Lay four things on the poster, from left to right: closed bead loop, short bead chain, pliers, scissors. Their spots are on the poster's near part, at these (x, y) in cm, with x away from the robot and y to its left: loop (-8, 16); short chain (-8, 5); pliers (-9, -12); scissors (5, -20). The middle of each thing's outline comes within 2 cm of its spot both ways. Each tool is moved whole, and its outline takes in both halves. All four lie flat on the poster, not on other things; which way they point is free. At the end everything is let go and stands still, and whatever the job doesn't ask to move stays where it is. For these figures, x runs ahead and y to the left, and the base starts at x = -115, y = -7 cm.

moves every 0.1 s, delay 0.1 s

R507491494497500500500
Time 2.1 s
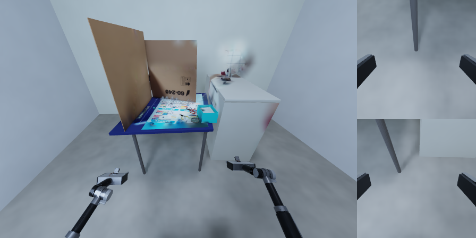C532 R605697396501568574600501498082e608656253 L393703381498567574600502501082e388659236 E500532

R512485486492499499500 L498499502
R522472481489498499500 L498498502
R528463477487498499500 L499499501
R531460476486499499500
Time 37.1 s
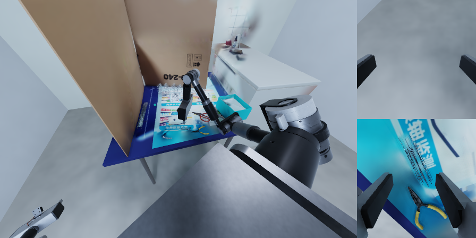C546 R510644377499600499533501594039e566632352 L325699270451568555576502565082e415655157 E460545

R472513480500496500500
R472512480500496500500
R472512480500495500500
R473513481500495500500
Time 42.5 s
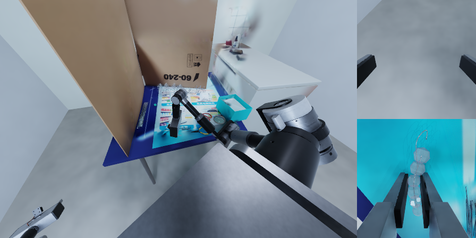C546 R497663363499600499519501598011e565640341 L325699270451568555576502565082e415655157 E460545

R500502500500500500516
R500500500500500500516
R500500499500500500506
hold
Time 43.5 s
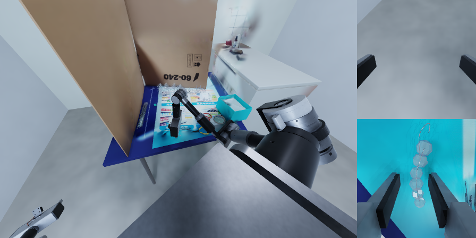C546 R498661363500600499518501598026e564640342 L325699270451568555576502565082e415655157 E460545

R498480501
R499494501
hold
hold
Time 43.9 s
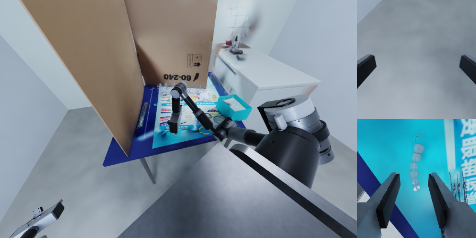C546 R497654364499600500518500598026e561637346 L325699270451568555576502565082e415655157 E460545

hold
R502492512
R504484524
R505475537501500500506
R507470545501500500506
R506475541500500500509
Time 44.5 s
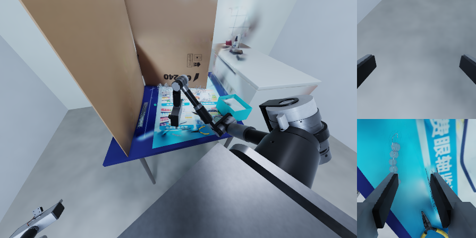C546 R499647374500600499517501598031e560632351 L325699270451568555576502565082e415655157 E460545

R505483534500499500507
R505493533500498500512
R506501534500499500511
R507508532500499500513
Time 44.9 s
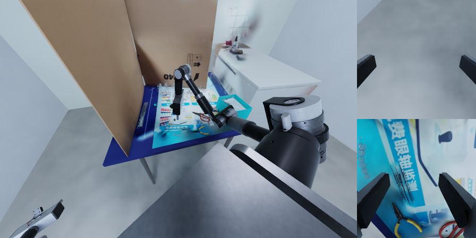C546 R501641389499600499516501599047e561625360 L325699270451568555576502565082e415655157 E460545

R506512531500498500510
R506514531500499500513
R506514531500499500511
R506514531500498499513
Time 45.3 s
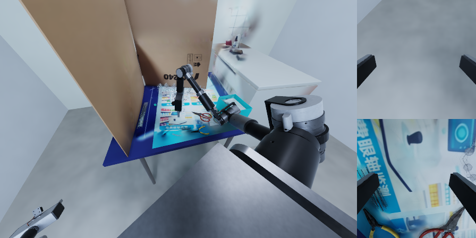C546 R503646403499600499513501599067e564622363 L325699270451568555576502565082e415655157 E460545

R506515530500498499510
R506514529
R506512526
R504508518500499500500
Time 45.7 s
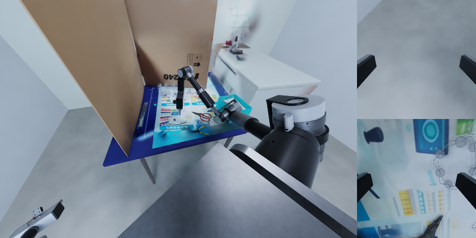C546 R504653415499600499511501599079e565619366 L325699270451568555576502565082e415655157 E460545

R503506515
R502506514
R502506512
R502505510500499500500
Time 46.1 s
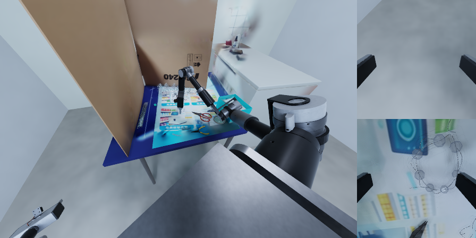C546 R505656422499600499510501600079e565617367 L325699270451568555576502565082e415655157 E460545

R502503508e494500499
R501503506e493501498
R499502503
R500502503
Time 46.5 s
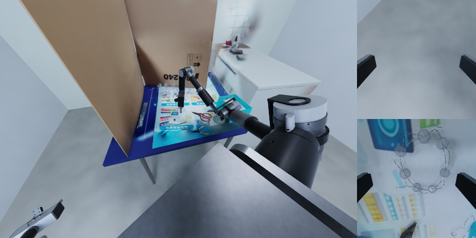C546 R507657425500600500509500600079e564617367 L325699270451568555576502565082e415655157 E460545

R501501504
R501502504
R501502504
R501502504
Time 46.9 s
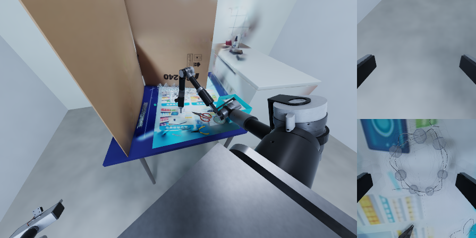C546 R507658427500600499509501600079e564617367 L325699270451568555576502565082e415655157 E460545

R500500502
hold
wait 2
R501504501499499500500
R502507501
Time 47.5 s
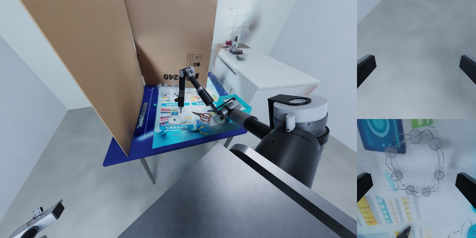C546 R507659427499600499509501600079e563616368 L325699270451568555576502565082e415655157 E460545

R502509501
R502510501500499500500
R501510500
R501510500
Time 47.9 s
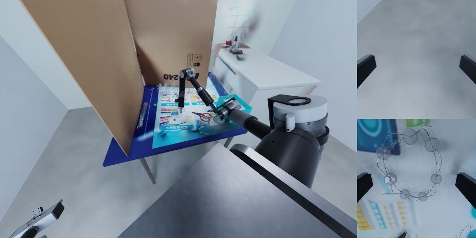C546 R507661429499600500508501600079e564617367 L325699270451568555576502565082e415655157 E460545

R500507500
R500505500
R500502499500500500468
R500501499500500500468e496502497
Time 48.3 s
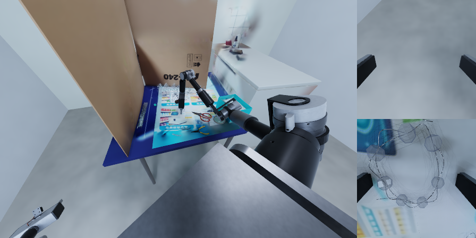C546 R507664429499600499508501600069e564617367 L325699270451568555576502565082e415655157 E460545

R500500500500500500489e496502498
R499500500500500500490
R500500500500500500490
R500500500500500500490
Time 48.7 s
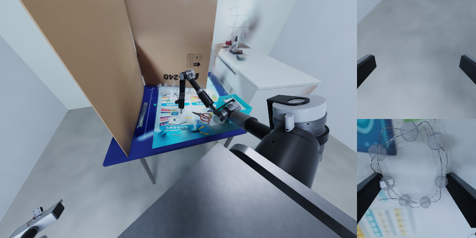C546 R507664429499600500508500600058e563618366 L325699270451568555576502565082e415655157 E460545

R500493500
R500486500
R500477500
R500469501
R499480502
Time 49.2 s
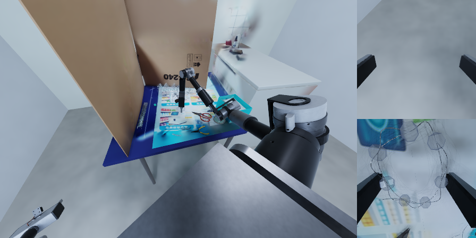C546 R508658427500600498507502600058e563617367 L325699270451568555576502565082e415655157 E460545

R499494501
hold
hold
hold
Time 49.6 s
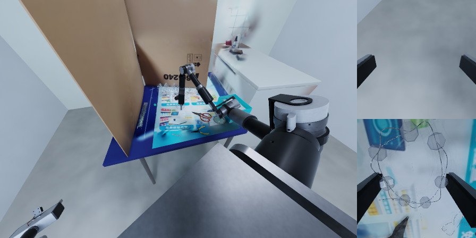C546 R507654428500600499507501600058e562615368 L325699270451568555576502565082e415655157 E460545

hold
R495492490
R489483478
R483475468
R479472461
R480479464501501500490
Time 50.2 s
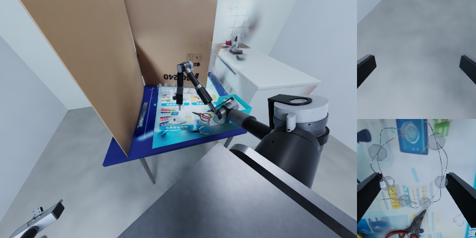C546 R503646418500600499508501600058e559616367 L325699270451568555576502565082e415655157 E460545

R482488469
R484498470500501500490
R484505470
R484509470500501500490e486516482
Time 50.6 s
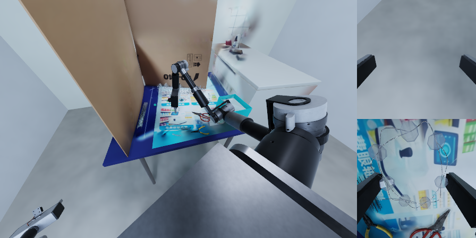C546 R496642404500600500510500600058e554619363 L325699270451568555576502565082e415655157 E460545

R484510470e486517480
R484511468499501501490
R485511469
R484512469500501500490
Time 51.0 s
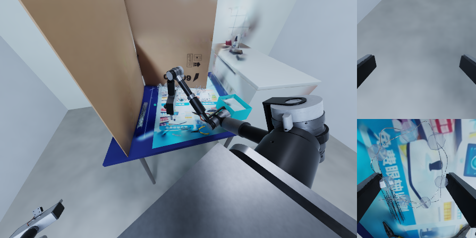C546 R489646392499600500512501599058e549625356 L325699270451568555576502565082e415655157 E460545

R484511470500502500490
R484511469
R485511469500501500490
R485511469
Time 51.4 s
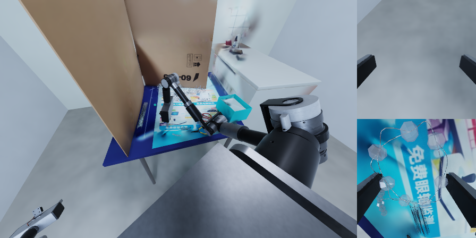C546 R483650379499600499515501599058e545630349 L325699270451568555576502565082e415655157 E460545

R484511469500501500490
R484511469
R485511469500501500490
R487517473
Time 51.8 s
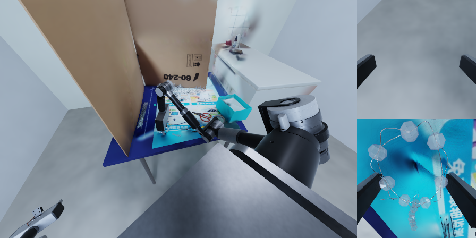C546 R477655366499600500517501599058e542635341 L325699270451568555576502565082e415655157 E460545

R488522477499501500490
R494515486
R498509495
R500508500
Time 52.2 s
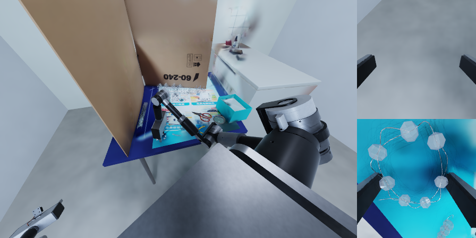C546 R473661358499600499518501598058e541638335 L325699270451568555576502565082e415655157 E460545

R500506500
R500504500
R500502500500500500515
R500501500500500500515
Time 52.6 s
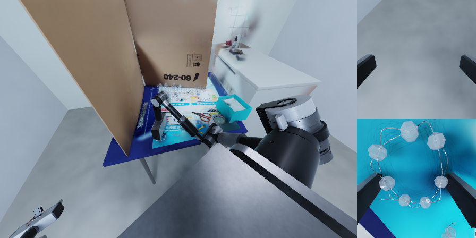C546 R472663358499600499518501598062e541639334 L325699270451568555576502565082e415655157 E460545

R500500500500500500506
hold
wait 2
R501493500
R500486500
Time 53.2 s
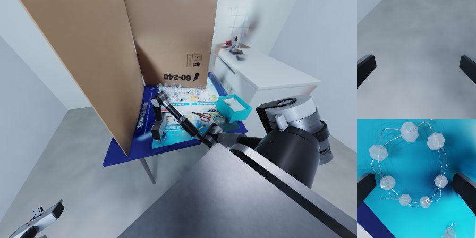C546 R473663358499600499518502598072e541638334 L325699270451568555576502565082e415655157 E460545

R499477500
R499469500
R499480501
R499494501
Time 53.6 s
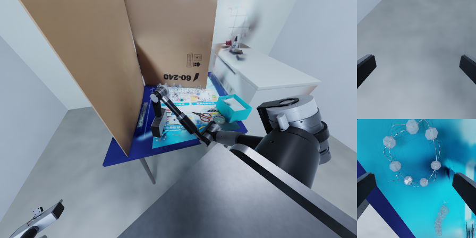C546 R474655358500600499518501598072e538636336 L325699270451568555576502565082e415655157 E460545

R499498501
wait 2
R500488500
R500475500
R499465501
